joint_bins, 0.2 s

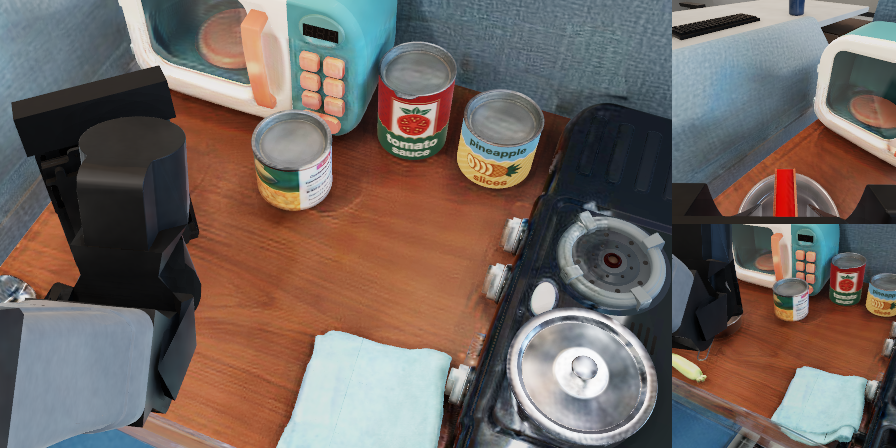R joints 16 81 21 38 -26 -9, 317 162 50, 68 65 -34, 69 -73 -2, 40. Camera 7 -145 579, 54 22 -81, 37 -93 0

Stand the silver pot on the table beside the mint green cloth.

128 117 127 124 129 127 137
